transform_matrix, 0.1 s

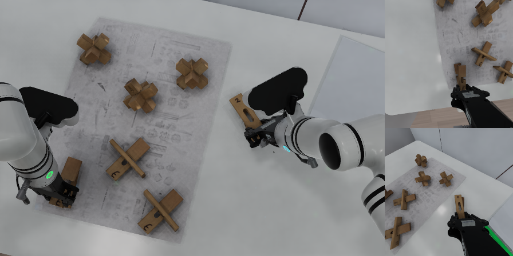R 455 -67 48, 27 31 -91, 71 -71 -4, 27. L 236 254 49, -15 2 -99, -6 -100 -1, 27. Camera 157 -17 949, 28 7 -96, 26 -97 0
right matrix: 0.655 0.707 0.265 0.455 0.636 -0.706 0.312 -0.067 0.408 -0.036 -0.912 0.048; gripper: 0.027
left matrix: 0.987 -0.057 -0.152 0.236 -0.055 -0.998 0.015 0.254 -0.153 -0.007 -0.988 0.049; gripper: 0.027

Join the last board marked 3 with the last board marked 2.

right matrix: 0.699 0.687 0.199 0.438 0.577 -0.706 0.411 -0.052 0.423 -0.172 -0.890 0.083; gripper: 0.000
left matrix: 0.970 -0.186 -0.157 0.239 -0.180 -0.982 0.052 0.250 -0.164 -0.022 -0.986 0.086; gripper: 0.000
